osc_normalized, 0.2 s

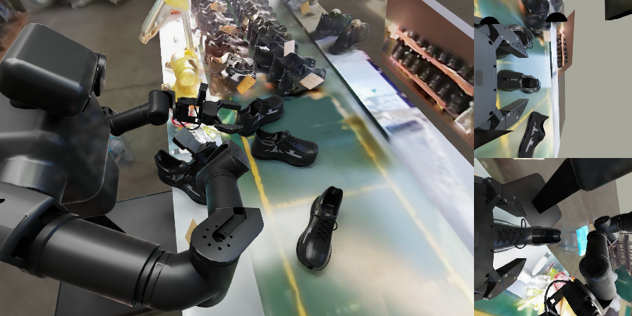R 223 81 119, -48 42 -77, 65 76 1, 107. L 485 223 174, 95 -17 -25, -17 -99 2, 108. Camera 303 -427 864, 13 56 -82, 97 -22 0

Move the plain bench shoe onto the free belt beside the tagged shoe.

[-0.012, 0.010, -0.137, 0.000, 0.000, 0.000, -0.93, 0.000, 0.000, 0.000, 0.000, 0.000, 0.000, -1.00]
